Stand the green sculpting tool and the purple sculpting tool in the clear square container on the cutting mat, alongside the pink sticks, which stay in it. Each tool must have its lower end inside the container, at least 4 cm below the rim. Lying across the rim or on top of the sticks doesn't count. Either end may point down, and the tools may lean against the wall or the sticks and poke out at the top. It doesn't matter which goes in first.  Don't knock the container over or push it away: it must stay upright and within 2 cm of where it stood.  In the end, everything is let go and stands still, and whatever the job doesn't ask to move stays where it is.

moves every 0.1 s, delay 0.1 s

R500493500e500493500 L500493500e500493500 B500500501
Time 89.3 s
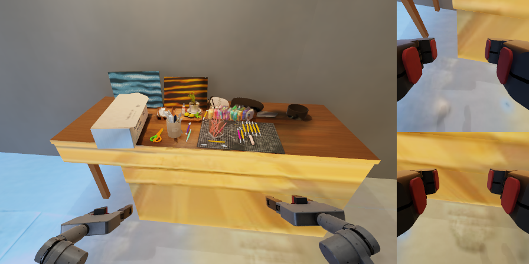C534 R598693392499567574600499502106e610636243 L396714393500568573600498502106e391638243 E500534

R498480504e501486501 L499488498e500486499
R498476504e501482501 L499484498e500482499
R499478502e500482500 L500483499e500482499
R499478502e500482501 L500483499e500482499
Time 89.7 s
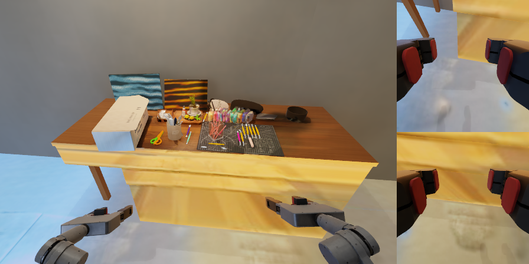C534 R597696391500567574600499501106e608639243 L395716393500569573600498502106e389640243 E500534

R499478502e501482501 L500483499e500482499
R499479502e501482501 L499483499e500482499
R499479503e500482501 L499483499e500482499
R499479503e500482501 L500483499e500482499
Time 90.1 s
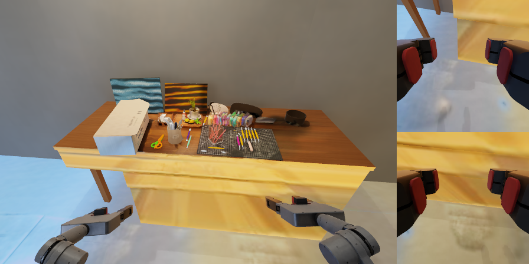C533 R598698395499567574600499502106e609641247 L395718396499569573600498502106e390642246 E500534

R499478502e500482501 L500483499e499482499
R499478502e501482501 L500483499e500482499
R499479502e501482501 L499483499e500482499
R499479502e500482501 L499483499e500482499
